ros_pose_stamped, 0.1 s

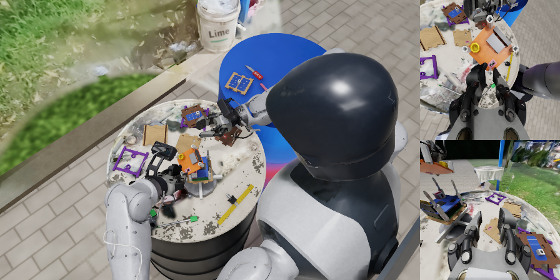R 487 -70 128, 42 91 -1, 91 -42 1, 36. L 377 113 195, 8 -78 -62, -93 -28 24, 11. Camera -13 398 1192, 36 -37 -86, -72 -70 0
right_pose: {position: {x: 0.4874, y: -0.0703, z: 0.1283}, orientation: {x: -0.596, y: -0.388, z: -0.594, w: 0.376}}
right_gripper: {position: 0.0361}
left_pose: {position: {x: 0.3773, y: 0.1127, z: 0.1947}, orientation: {x: 0.751, y: -0.494, z: 0.275, w: 0.340}}
left_gripper: {position: 0.0107}

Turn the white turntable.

right_pose: {position: {x: 0.4857, y: -0.0709, z: 0.1271}, orientation: {x: -0.596, y: -0.380, z: -0.599, w: 0.376}}
right_gripper: {position: 0.0362}
left_pose: {position: {x: 0.3808, y: 0.0934, z: 0.2149}, orientation: {x: 0.727, y: -0.594, z: 0.233, w: 0.256}}
left_gripper: {position: 0.0000}
